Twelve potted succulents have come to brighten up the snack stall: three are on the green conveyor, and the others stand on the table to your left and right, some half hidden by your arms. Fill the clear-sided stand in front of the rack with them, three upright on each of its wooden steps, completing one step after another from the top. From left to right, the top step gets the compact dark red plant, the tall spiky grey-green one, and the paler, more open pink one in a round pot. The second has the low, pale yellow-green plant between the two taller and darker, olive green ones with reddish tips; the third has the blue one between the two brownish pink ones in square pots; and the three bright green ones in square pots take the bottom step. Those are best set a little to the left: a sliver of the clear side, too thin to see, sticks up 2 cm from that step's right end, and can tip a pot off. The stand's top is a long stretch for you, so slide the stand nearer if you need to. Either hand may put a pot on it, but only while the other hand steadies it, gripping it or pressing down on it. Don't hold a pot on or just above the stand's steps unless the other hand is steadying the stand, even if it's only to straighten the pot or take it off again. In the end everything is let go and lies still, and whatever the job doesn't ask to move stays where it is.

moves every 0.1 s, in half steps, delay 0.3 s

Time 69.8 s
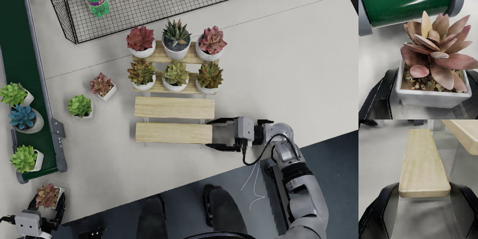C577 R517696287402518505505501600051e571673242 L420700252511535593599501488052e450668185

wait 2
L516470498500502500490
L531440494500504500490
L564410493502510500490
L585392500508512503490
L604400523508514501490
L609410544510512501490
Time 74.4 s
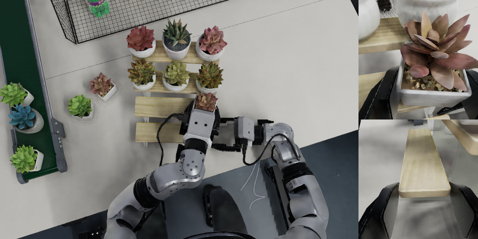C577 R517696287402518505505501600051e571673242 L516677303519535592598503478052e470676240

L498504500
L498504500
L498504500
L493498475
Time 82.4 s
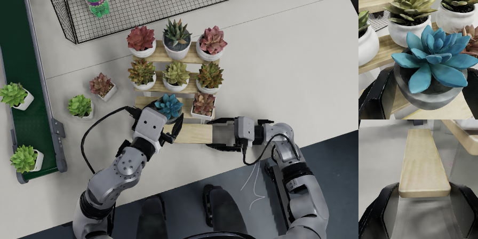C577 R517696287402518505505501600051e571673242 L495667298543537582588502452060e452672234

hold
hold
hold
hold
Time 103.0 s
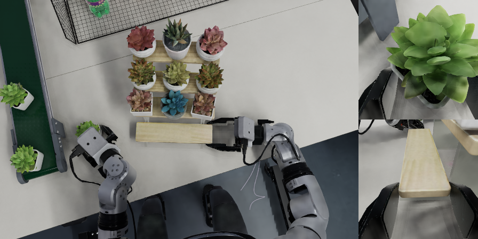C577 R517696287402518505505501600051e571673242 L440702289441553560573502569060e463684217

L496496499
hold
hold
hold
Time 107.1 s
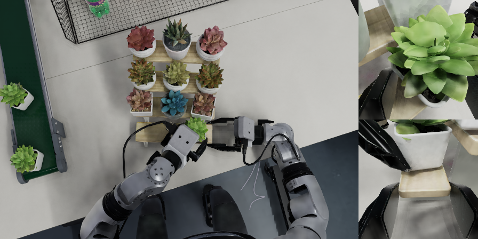C577 R517696287402518505505501600051e571673242 L512690289551552568580502439064e456676231

L499508494
L499506496
L483502475
L466498455
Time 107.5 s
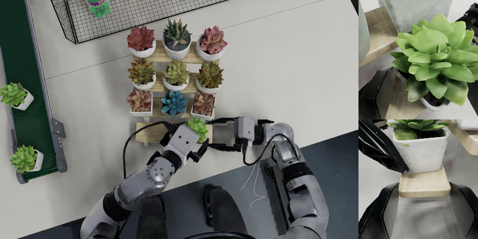C577 R517696287402518505505501600051e571673242 L511690289551552569580502440066e455676230

L453490449500498500516
L454480455502496498516
L425466475500482500510
L398456490498470500500
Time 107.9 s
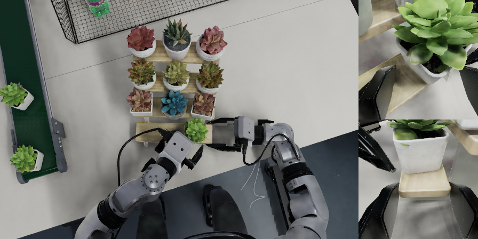C577 R517696287402518505505501600051e571673242 L507692284550554568580502440069e452676226

L376446507498460500500
L369444516496454499500
L363444525498450500500
L363450529498446498500
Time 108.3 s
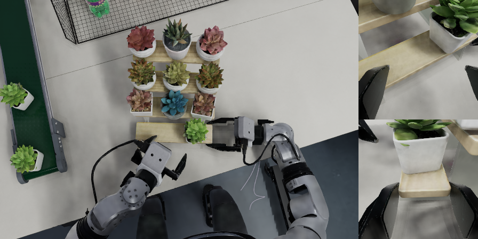C577 R517696287402518505505501600051e571673242 L490686279539555574588502453081e444671217

L358456534500438498500
L357458538503434496500
L355462542507428497500
L352464544510426497500
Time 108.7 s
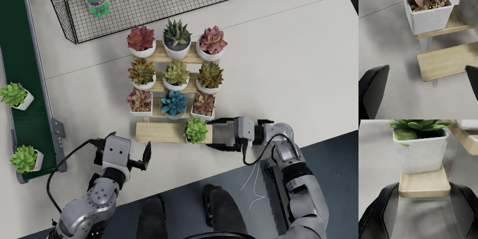C577 R517696287402518505505501600051e571673242 L467677284513556582598503482081e439666215

L350470543510422499500
L348474543508418501500
L349482539504414501500
L352492534502412500500
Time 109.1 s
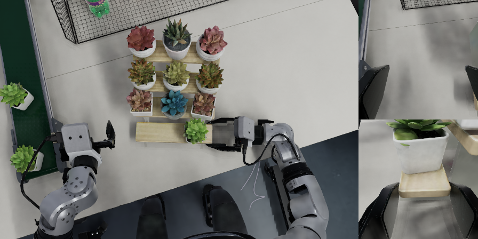C577 R517696287402518505505501600051e571673242 L446672291484552584598502518081e438663217

L371500524498424500500
L391504517496434501500
L433506505496460501500
L466506497498480502500
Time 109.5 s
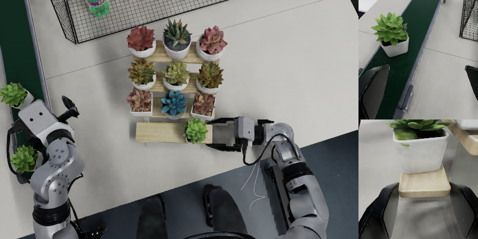C577 R517696287402518505505501600051e571673242 L420667300443549566575500566081e440662228

L486502496500494502500
L494498499
L496498499
L496496499
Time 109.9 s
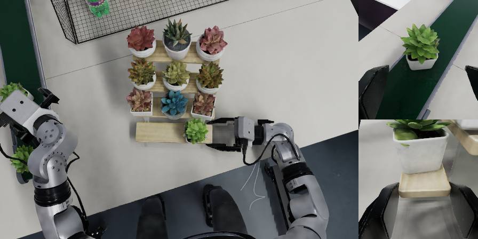C577 R517696287402518505505501600051e571673242 L412668300432550555564502577081e442660234

L496496499
L498496500
L498496500
L500496500
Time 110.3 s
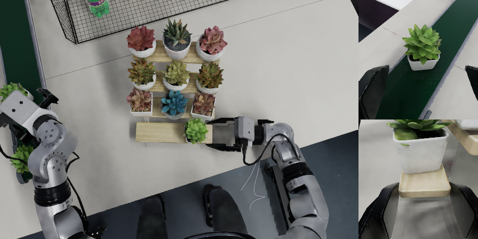C577 R517696287402518505505501600051e571673242 L411669300432550554563502578081e442660233

L500496500
L500496500
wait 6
L482516514501498504500
L464532525505496507500
L449554533505492511500
L449566535505494511500
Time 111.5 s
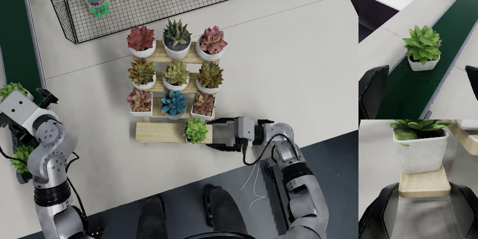C577 R517696287402518505505501600051e571673242 L411668300432549554563502578081e442660234

L453566530501494508500
L456560524501496508500
L471550516
L480540509
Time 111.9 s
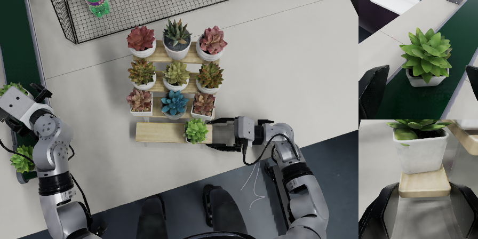C577 R517696287402518505505501600051e571673242 L402677307427543553559501580081e444660237

L491522505498502502460
L499512504498502502460
L504506503498502502460
L504504503498502502460
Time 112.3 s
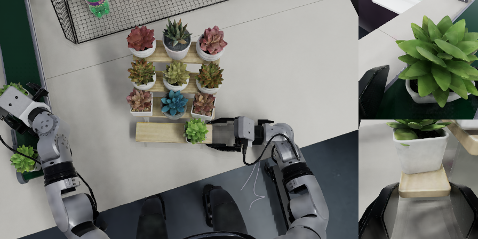C577 R517696287402518505505501600051e571673242 L397683309426542552558501581068e447660241

L505504505498502502460
L505504505498502502460
L504504503
L504504501
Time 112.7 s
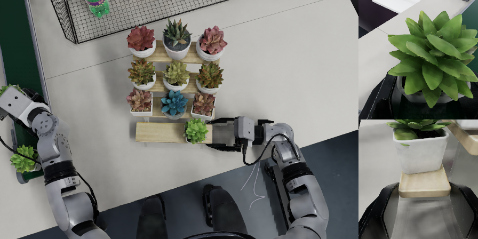C577 R517696287402518505505501600051e571673242 L397684309426542552558501581049e447659241

L504504501
L504502501
L502504500
hold
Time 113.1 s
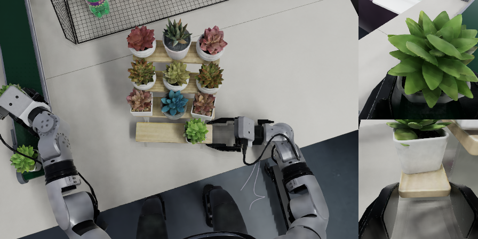C577 R517696287402518505505501600051e571673242 L398684309426542552558502581049e447659241

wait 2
L511482495
L521460491
L557446480500504500490
L583434471504504501490
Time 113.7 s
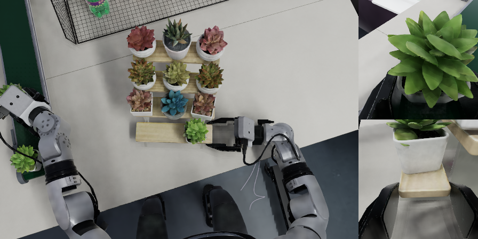C577 R517696287402518505505501600051e571673242 L398684309426542553559503581049e447660241

L614448462506520499490
L626462453508534499490
L631482446508550499490
L631486446510558499490
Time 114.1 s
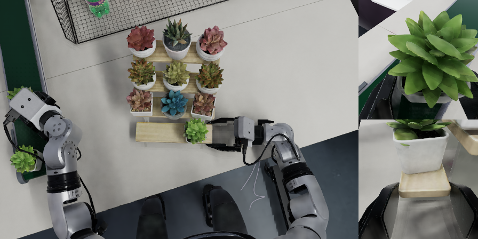C577 R517696287402518505505501600051e571673242 L409679305428544553561505579049e445664234

L631490448510564499490
L632492450510568499490
L637494461508568499490
L640494469508568499490
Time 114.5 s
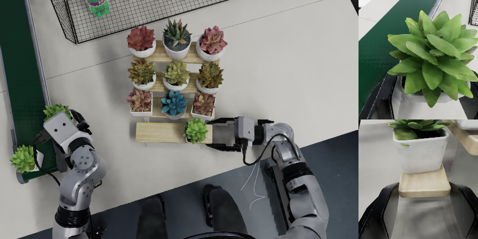C577 R517696287402518505505501600051e571673242 L432680294447545572581504558049e443670220

L642498480506566501490
L642504482504566503490
L639506487502562502490
L635508491502558500490
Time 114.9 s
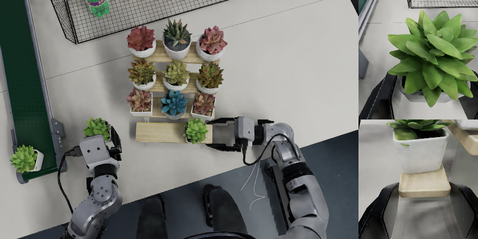C577 R517696287402518505505501600051e571673242 L456681287481543588598501520049e443671210

L612508496502546500490
L587510496500536502490
L547506497500520502490
L516506498498508500490
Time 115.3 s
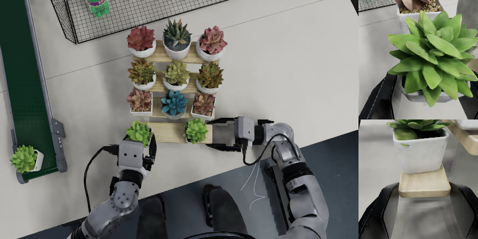C577 R517696287402518505505501600051e571673242 L483682286518541589598502479049e444672213

hold
L496500501
L496498501
L496498501
